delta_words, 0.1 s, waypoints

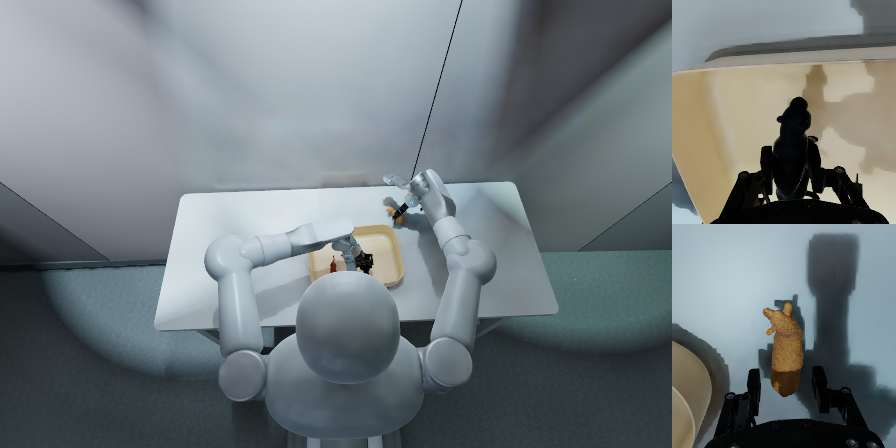R 244 1215 728, -16 97 18, 73 -1 68, 42. L 95 1198 494, 36 93 -2, -93 36 -4, 26. Camera 1294, -1 87 49, 100 1 0

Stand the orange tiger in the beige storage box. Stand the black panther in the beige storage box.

R left 4 down 37 away 8 tipaway 1 open 1 L down 44 away 2 tipaway 1 close 26
